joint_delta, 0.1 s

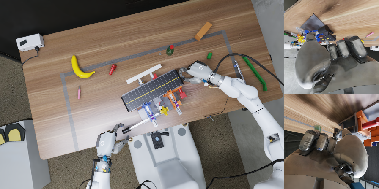R joints -43 -52 -27 -81 -24 34 4, 552 -171 81, 14 47 -87, -95 -19 -25, 0, tips -53 -160 223, -53 -164 222, -28 -145 132, -7 -147 129, 13 -153 122. L joints 119 51 -27 -140 14 5 -4, 347 202 156, 10 -49 -86, 98 20 0, 46, tips -71 140 219, -72 197 221, -33 152 123, -12 154 120, 8 159 113. Camera 404 98 1133, 10 -3 -99, -28 -96 0

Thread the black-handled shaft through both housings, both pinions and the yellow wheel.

R498504495497500504502500i500500500 L507487491521490464506503t500500500i500500500m500500500
